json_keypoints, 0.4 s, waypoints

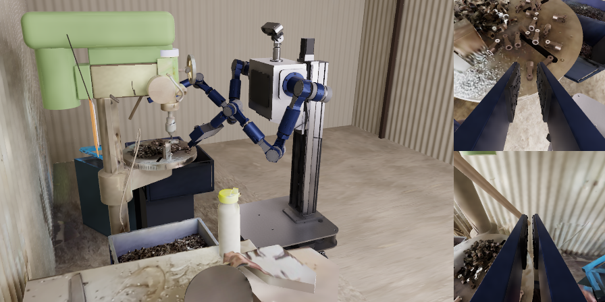R 661 -272 228, 94 12 -31, 12 -99 0, 4. L 523 28 56, 39 -63 -67, -86 -52 -1, 17. Base. Camera 1038 1835 702, -34 -88 -34, -93 36 0
{"right": {"points": [548.4, -285.7, 265.6, 659.9, -259.6, 227.8, 663.0, -283.9, 227.9]}, "left": {"points": [476.5, 103.9, 136.9, 506.9, 18.2, 56.3, 539.0, 37.5, 56.6]}, "base": [0.0, 0.0, 0.000]}

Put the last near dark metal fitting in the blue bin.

{"right": {"points": [548.4, -285.6, 265.7, 659.9, -259.3, 227.8, 663.0, -283.9, 227.9]}, "left": {"points": [487.0, 85.1, 103.7, 515.5, -1.4, 23.4, 547.2, 16.7, 23.5]}, "base": [-0.1, 0.1, 0.000]}
